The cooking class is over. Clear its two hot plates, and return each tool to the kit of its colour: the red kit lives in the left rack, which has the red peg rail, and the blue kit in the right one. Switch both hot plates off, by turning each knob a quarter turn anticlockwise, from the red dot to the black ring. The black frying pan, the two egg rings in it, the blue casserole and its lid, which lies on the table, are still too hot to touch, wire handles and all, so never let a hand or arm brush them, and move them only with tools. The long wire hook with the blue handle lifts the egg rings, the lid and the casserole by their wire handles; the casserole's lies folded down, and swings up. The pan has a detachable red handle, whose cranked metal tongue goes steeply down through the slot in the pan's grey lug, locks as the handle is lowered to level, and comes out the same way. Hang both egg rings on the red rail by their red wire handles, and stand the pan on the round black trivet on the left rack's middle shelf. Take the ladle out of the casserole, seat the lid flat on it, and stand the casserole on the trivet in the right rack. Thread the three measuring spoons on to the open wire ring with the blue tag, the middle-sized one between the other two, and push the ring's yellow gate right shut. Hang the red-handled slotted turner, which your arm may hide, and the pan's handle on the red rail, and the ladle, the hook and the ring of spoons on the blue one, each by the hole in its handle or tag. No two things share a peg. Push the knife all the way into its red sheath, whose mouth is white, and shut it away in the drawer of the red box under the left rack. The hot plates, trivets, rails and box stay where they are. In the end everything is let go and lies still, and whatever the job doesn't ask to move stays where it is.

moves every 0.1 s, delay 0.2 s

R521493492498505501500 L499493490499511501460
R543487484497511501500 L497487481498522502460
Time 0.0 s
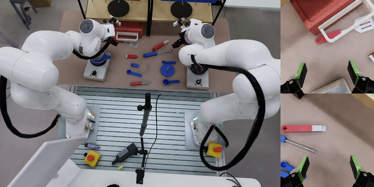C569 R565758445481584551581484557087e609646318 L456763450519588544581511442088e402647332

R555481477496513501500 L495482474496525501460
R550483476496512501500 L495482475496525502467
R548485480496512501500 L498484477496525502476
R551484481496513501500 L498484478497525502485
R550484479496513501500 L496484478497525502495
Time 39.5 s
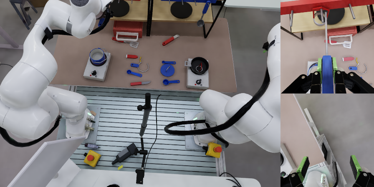C569 R680722395510597524591500459087e598655288 L456699438506584554599501487022e399656297

hold
hold
hold
hold
hold
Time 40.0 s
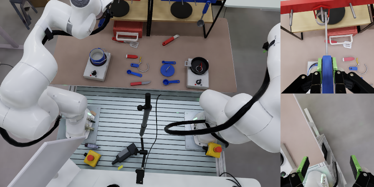C569 R680722395510597524591500459087e598655288 L456699438505584554599502488022e399657295

hold
L499500487
L498501473
L508502466499505500490
L519504469499510499490
L537509484499516499490
L546510492499521499490
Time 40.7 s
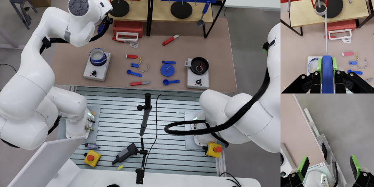C569 R680722395510597524591500459087e598655288 L459699427508584554598502481022e395660291

L551511496499523499490
L550509497499523499490
L550509495499522499490
L551510493499522499490
L551514492499522499490
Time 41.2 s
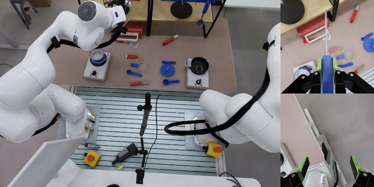C569 R680722395510597524591500459087e598655288 L483705422529584546583502444022e390656300

L551517490499521499490
L549521488499519499490
L548523487499518499490
L545527484499516499490
L543529483499514499490
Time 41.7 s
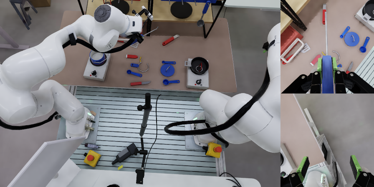C569 R680722395510597524591500459087e598655288 L509715415544584532557502418022e393650316

L540532481500511499490
L537533480500510499490
L536535479500510500490
L536535480499510500490
L538535481499509499490
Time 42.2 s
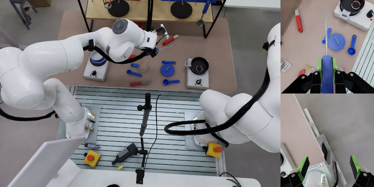C569 R680722395510597524591500459087e598655288 L528732403550584522538502407022e403647328

L538534480499509499490
L538534480500510499490
L538533481500510500490
L544528493500506500490
L550522503
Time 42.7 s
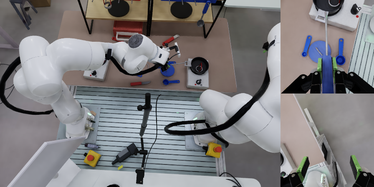C569 R680722395510597524591500459087e598655288 L547750392553584513521502402022e419648339

L532511507
L510504502
L495497499
L497498499
L501502500
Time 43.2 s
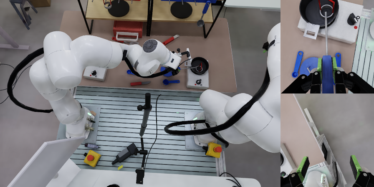C569 R680722395510597524591500459087e598655288 L559755392553584512519502402022e432652346

L501502500
hold
hold
hold
L509501503499502500490
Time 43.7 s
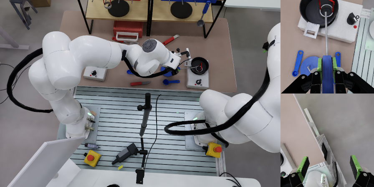C569 R680722395510597524591500459087e598655288 L559756392553584512519501402022e432652346

L518502507499503499490
L525502508
L523501506
L515495502
L508490502
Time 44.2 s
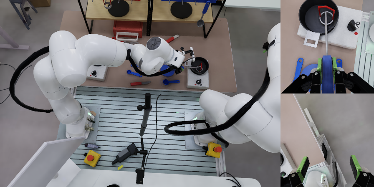C569 R680722395510597524591500459087e598655288 L567757394554583509517500401022e436654349

L501488501
L499487500
L498491499
L499496500
L500496500
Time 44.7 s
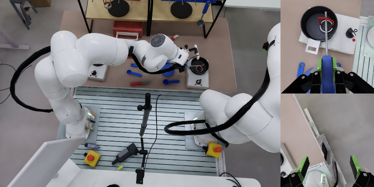C569 R680722395510597524591500459087e598655288 L569751394554584509516500401022e436654349

L500493500
L499485501
L497481501
L493474502
L489472503500498501490
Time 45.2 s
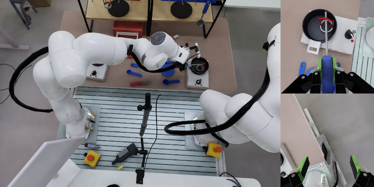C569 R680722395510597524591500459087e598655288 L569746395554583509517500401022e433653347

L481469506500496501490
L476470508501495501490
L466473511501494500490
L461475512500492500490
L454478514500491501490
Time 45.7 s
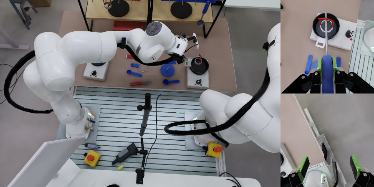C569 R680722395510597524591500459087e598655288 L560731399553583513523501403022e422649342

L452479514500491501490
L449481516501490501490
L448482516501490500490
L448482515501489500490
L449482515500488501490
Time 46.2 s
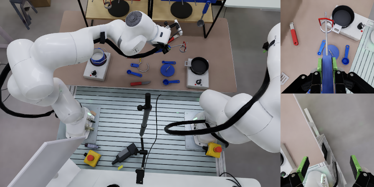C569 R680722395510597524591500459087e598655288 L538720407551584521538500407022e407647333

L449481514500486501490
L450480514500485501490
L450480512501483501490
L451480511501481501490
L454480509501479501490
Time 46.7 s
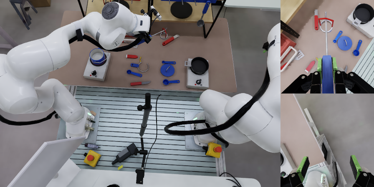C569 R680722395510597524591500459087e598655288 L509709417543584534562500422022e392649318

L456480508501478501490
L459480507501477502490
L460480507501477502490
L463481506500478501490
L465482505500479501490
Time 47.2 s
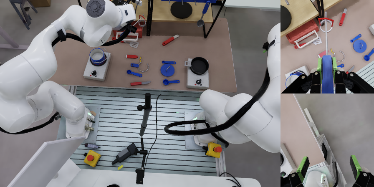C569 R680722395510597524591500459087e598655288 L487698422526584548588500452022e389654304

L470484504501481501490
L474486504501483502490
L481490502501487501490
L485492502500491501490
L491495501501494501490
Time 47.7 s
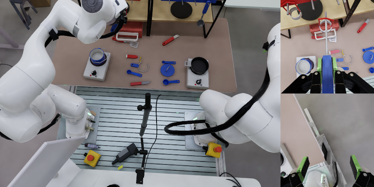C569 R680722395510597524591500459087e598655288 L473690424509584553598500482022e393657297

L494498501501496501490
L498499501
L498500501
L498500501
L498500501
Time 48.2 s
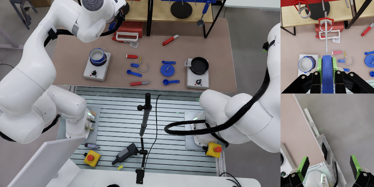C569 R680722395510597524591500459087e598655288 L471689425506584554599501487022e395657296

L498500501
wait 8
L500499506
L501499512
L502500517
L503500518
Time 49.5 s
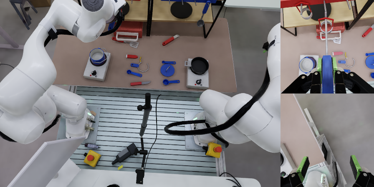C569 R680722395510597524591500459087e598655288 L470689426506583555599501488022e395657296

L502499516
L501498515
L502499515
L502500516
L504505510
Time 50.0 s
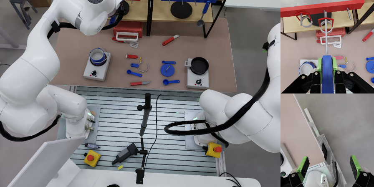C569 R680722395510597524591500459087e598655288 L471689435506583555599501488022e399653302

L505508504
L505511500
L503512500
L501512501
L500510501
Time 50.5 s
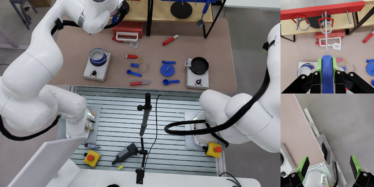C569 R680722395510597524591500459087e598655288 L473693437506584555599501488022e400652305

L500508500
L500504500
L500504500
L500506500
L500508500
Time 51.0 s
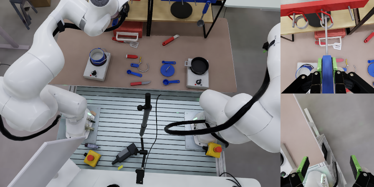C569 R680722395510597524591500459087e598655288 L473696437506584555599501488022e400652305

L501507500
L500503499
hold
hold
hold
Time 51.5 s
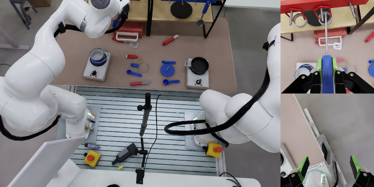C569 R680722395510597524591500459087e598655288 L473699437506584555599501488022e400652304

hold
hold
hold
hold
hold
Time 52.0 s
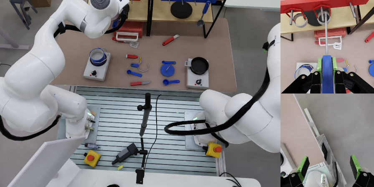C569 R680722395510597524591500459087e598655288 L473699437506583555599501488022e400652304

hold
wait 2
L500500487
L499499473
L502506467499507500490
L506513471499513500490
